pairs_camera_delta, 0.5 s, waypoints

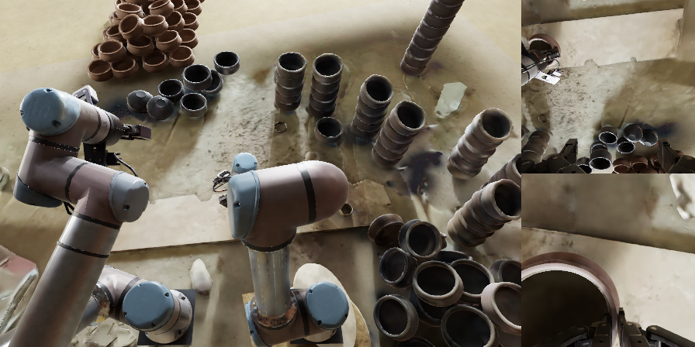R -106 134 1230, -19 54 82, -96 9 -28, 9. L -343 -97 806, 0 1 100, -100 -1 0, 87. Camera 1221, 2 -52 -85

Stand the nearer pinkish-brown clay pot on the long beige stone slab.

R: position x=+1 y=+3 z=+6 rotation rx=-0.2 ry=-0.2 rz=+0.1 grip=+28
